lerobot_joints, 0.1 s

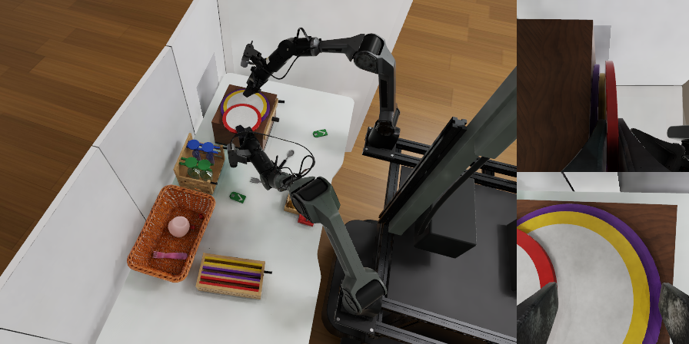R joints -7 112 -87 25 38 -26, 514 -306 181, 55 21 -81, 13 -98 -17, 67. L joints -42 143 -90 4 -48 -92, 490 -135 147, 71 -71 0, 1 0 100, 6. Camera 206 568 1107, 15 -50 -85, -96 -29 0
{"right_j1.pos": -7.3, "right_j2.pos": 112.2, "right_j3.pos": -86.6, "right_j4.pos": 25.1, "right_j5.pos": 38.1, "right_j6.pos": -25.8, "right_grip.pos": 68, "left_j1.pos": -42.1, "left_j2.pos": 143.0, "left_j3.pos": -90.1, "left_j4.pos": 4.5, "left_j5.pos": -48.4, "left_j6.pos": -91.5, "left_grip.pos": 6}

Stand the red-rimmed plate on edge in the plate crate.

{"right_j1.pos": -7.3, "right_j2.pos": 112.2, "right_j3.pos": -86.6, "right_j4.pos": 25.1, "right_j5.pos": 38.1, "right_j6.pos": -25.8, "right_grip.pos": 67, "left_j1.pos": -42.0, "left_j2.pos": 142.5, "left_j3.pos": -89.4, "left_j4.pos": 4.4, "left_j5.pos": -48.8, "left_j6.pos": -91.3, "left_grip.pos": 1}
